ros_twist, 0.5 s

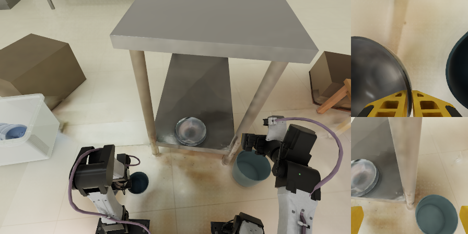R 272 -279 491, 82 -1 -57, -1 -100 0, 94. L 200 315 104, 7 34 -94, 23 -92 -32, 3. Camera -75 19 1036, 62 2 -79, 3 -100 0

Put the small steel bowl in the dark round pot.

right_twist: {linear: {x: 0.000, y: 0.000, z: 0.000}, angular: {x: 0.00, y: 0.00, z: 0.00}}
right_gripper: {position: 0.094}
left_twist: {linear: {x: 0.048, y: -0.129, z: 0.018}, angular: {x: 0.02, y: -0.02, z: 0.00}}
left_gripper: {position: 0.000}
